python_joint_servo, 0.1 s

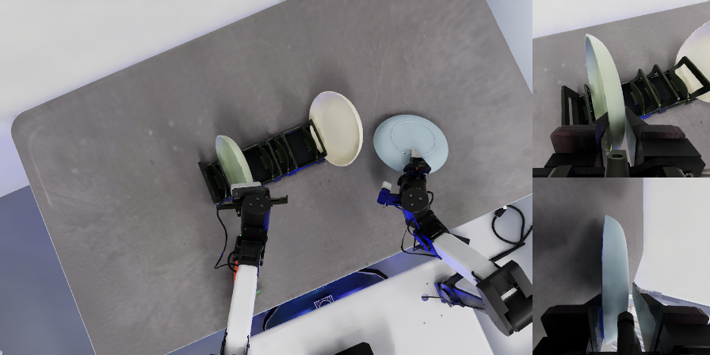R joints 13 83 22 33 35 -72, 357 -331 91, 81 -42 -41, 36 -20 91, 25. L joints -30 104 75 -14 -11 -8, 449 78 131, 69 -19 -70, -29 -96 -3, 10. Camera 321 71 1393, 10 -3 -99, -38 -92 -1
right.servo_j([0.226, 1.450, 0.381, 0.583, 0.615, -1.249])
right.gripper.move(0.025)
left.servo_j([-0.520, 1.819, 1.303, -0.243, -0.188, -0.137])
left.gripper.move(0.010)

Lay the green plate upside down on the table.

right.servo_j([0.211, 1.454, 0.423, 0.361, 0.542, -1.174])
right.gripper.move(0.040)
left.servo_j([-0.516, 1.817, 1.301, -0.239, -0.181, -0.139])
left.gripper.move(0.000)
